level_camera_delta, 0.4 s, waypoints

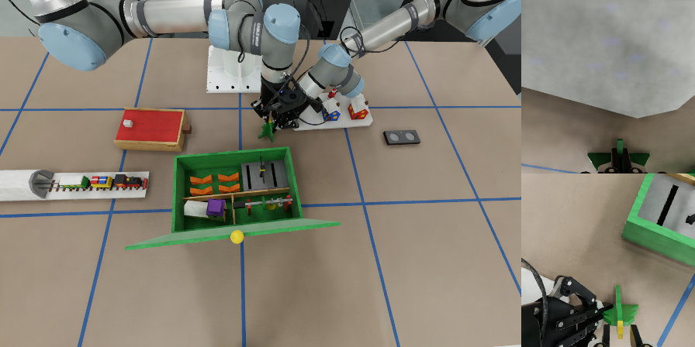R 61 604 483, 0 100 0, -87 0 -49, 26. L 79 688 495, -56 77 -31, 49 0 -87, 6. Camera 707, 4 91 42, 100 -5 0

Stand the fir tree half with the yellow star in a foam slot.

R499519500500500500501 L500500500500500500494
